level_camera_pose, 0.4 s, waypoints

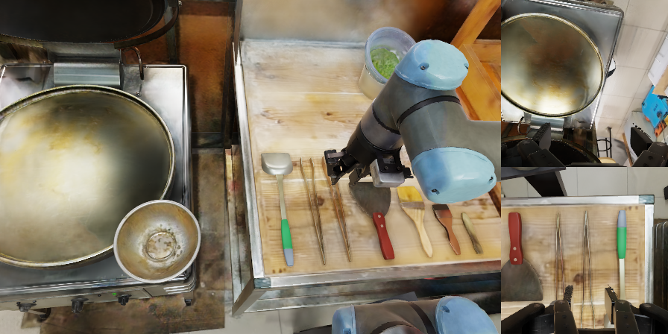R 263 570 305, -1 100 0, -100 -1 -6, 37. L -530 337 182, -12 87 48, -97 0 -24, 87. Camera 830, 10 87 49, 99 -12 0
R566642326499600500400499494037 L367584295488587548403500476087

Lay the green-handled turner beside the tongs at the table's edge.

R588621340499600500400499496037 L367584295488587548403500476088
